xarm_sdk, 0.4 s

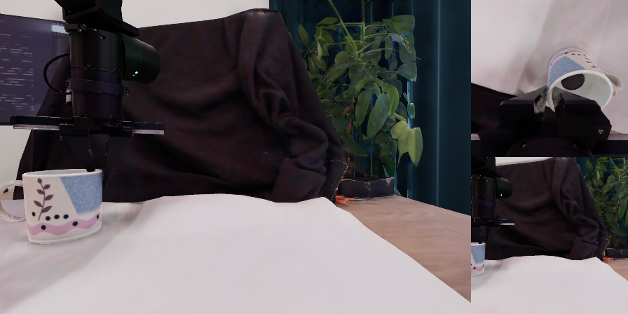R 395 -127 68, 16 11 -98, -48 87 1, 6. Camera 66 -309 105, 100 -3 -2, -3 -100 -2
arm.set_servo_cartesian([394.8, -127.4, 68.4, 179.1, 11.2, -151.2])
arm.set_gripper_position(59)

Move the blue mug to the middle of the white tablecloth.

arm.set_servo_cartesian([389.0, -128.2, 92.5, 179.2, 11.1, -150.7])
arm.set_gripper_position(0)
